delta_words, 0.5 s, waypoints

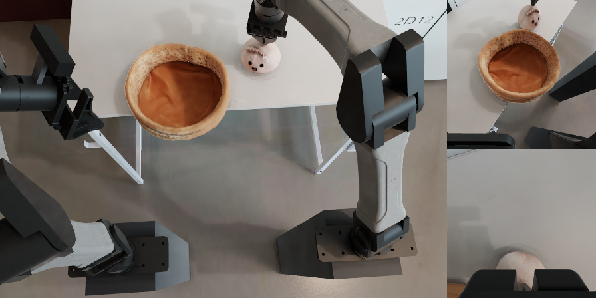R 87 697 470, 11 92 37, 97 -1 -26, 0. L -258 644 282, 62 71 33, 58 -12 -81, 74. Camera 789, 0 95 31, 100 0 0

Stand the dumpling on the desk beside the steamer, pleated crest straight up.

R right 2 down 13 away 10 tipaway 0 L right 0
